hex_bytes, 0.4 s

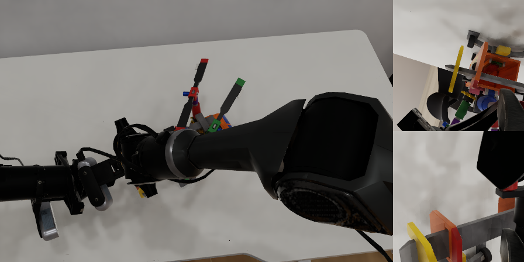R -124 611 305, -24 87 44, -39 -50 77, 13. L -173 620 265, 82 50 29, -46 26 85, 11. Camera 718, 0 86 51, 100 0 0

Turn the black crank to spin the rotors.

800800800800800800F777AB7FF7CC800800800F8E
